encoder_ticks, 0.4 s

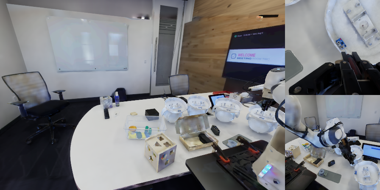R joints -118 44 62 -122 -87 143 -157, 339 -537 267, 12 -39 -91, -39 -86 32, 14. Camera -150 634 655, 89 -29 -35, -29 -96 3
702,2552,2754,662,1062,3671,259,14

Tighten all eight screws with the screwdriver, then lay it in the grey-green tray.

717,2551,2750,666,1064,3659,265,0
